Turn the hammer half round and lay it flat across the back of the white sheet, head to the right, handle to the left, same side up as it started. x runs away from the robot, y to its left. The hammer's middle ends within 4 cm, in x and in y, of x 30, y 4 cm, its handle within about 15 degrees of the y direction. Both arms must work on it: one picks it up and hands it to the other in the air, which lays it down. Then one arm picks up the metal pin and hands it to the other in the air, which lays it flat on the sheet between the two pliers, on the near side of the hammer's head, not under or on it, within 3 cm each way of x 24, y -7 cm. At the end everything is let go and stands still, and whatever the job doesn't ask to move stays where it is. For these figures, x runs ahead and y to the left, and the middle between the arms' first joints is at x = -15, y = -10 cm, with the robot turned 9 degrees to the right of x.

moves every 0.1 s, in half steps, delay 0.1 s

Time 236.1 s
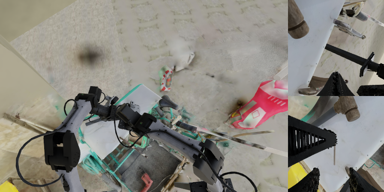C562 R469701316457585529587548489038 L467707325576564491564423494002

R483524504
R483514508
R486510511504502505500
R486512511504502505500
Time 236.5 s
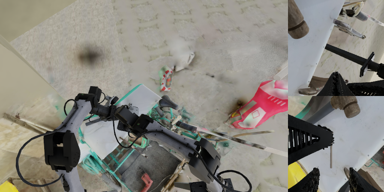C562 R468705315458586528588547489038 L467707325576564491564423494002

R486510511504500505500
R487512513
R487512513
R487510513504500505500
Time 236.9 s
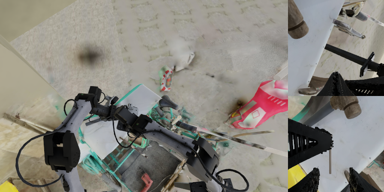C562 R467707316458586528588547489038 L467706325576564491564423494002

R489508512
R490502510504500505500
R492498509504500505500
R493498511
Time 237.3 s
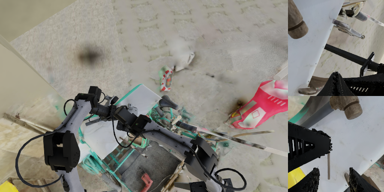C562 R466708316457586528588547489038 L467706325576564491564423494002

R495498509
R495500507
R498502507
R501504504
